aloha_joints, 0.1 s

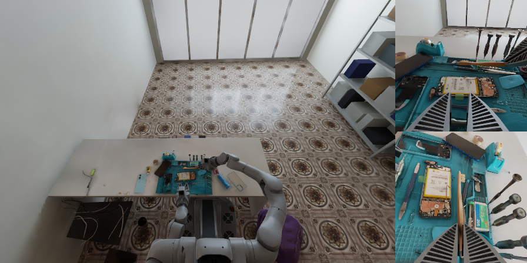R joints -10 -37 -88 -88 32 -28 40, 601 61 68, 21 57 -79, 97 1 26, 6. L joints 121 5 12 -152 -10 53 25, 455 191 73, 86 7 -50, 8 -100 0, 29. Camera -52 34 1289, 66 3 -75, 1 -100 -3
[2.119, 0.092, 0.204, -2.653, -0.175, 0.928, 0.430, 0.24, -0.179, -0.639, -1.532, -1.538, 0.559, -0.489, 0.691, 0.05]

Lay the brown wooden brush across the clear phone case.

[2.119, 0.092, 0.204, -2.653, -0.175, 0.928, 0.430, 0.26, -0.177, -0.677, -1.526, -1.590, 0.572, -0.517, 0.676, 0.01]
